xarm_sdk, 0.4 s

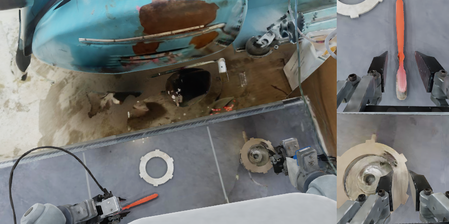R 304 -322 48, 57 10 -81, 18 -98 0, 20. L 207 141 32, 12 -57 -81, -98 -22 0, 35. Camera 100 29 1191, 31 -5 -95, -15 -99 0
right.set_servo_cartesian([303.7, -322.5, 47.6, -179.9, -35.4, 10.1])
right.set_gripper_position(165)
left.set_servo_cartesian([206.5, 141.1, 31.7, 179.7, -35.6, -77.4])
left.set_gripper_position(295)

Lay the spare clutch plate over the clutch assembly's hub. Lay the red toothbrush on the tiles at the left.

right.set_servo_cartesian([303.1, -323.3, 46.8, -179.9, -35.2, 10.1])
right.set_gripper_position(0)
left.set_servo_cartesian([208.1, 125.5, 12.5, 179.9, -35.6, -77.2])
left.set_gripper_position(303)
